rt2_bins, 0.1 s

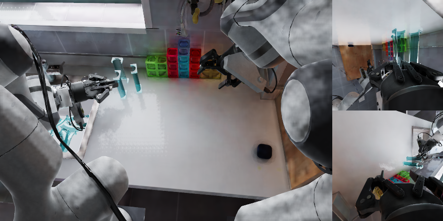R 470 -53 400, 0 57 -82, 18 81 56, 88. L 507 303 308, 49 -85 -20, 87 49 4, 14. Camera -106 -12 1117, 53 11 -84, 10 -99 -6

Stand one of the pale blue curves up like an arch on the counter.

0 128 128 128 128 128 128 0 124 138 130 129 129 129 212
